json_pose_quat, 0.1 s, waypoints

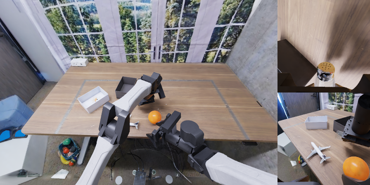R 287 -24 96, 62 73 -28, 76 -65 -1, 74. L 506 68 56, 43 21 -88, -83 -29 -47, 42. Camera 17 32 637, 69 2 -72, 2 -100 -1
{"right": {"position": [0.287, -0.024, 0.096], "rotation": [0.255, -0.728, -0.331, -0.544], "gripper": 0.074}, "left": {"position": [0.506, 0.068, 0.056], "rotation": [0.214, -0.795, 0.555, -0.118], "gripper": 0.042}}

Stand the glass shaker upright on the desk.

{"right": {"rotation": [0.256, -0.727, -0.331, -0.544]}, "left": {"position": [0.509, 0.068, 0.054], "rotation": [0.217, -0.795, 0.554, -0.121], "gripper": 0.032}}
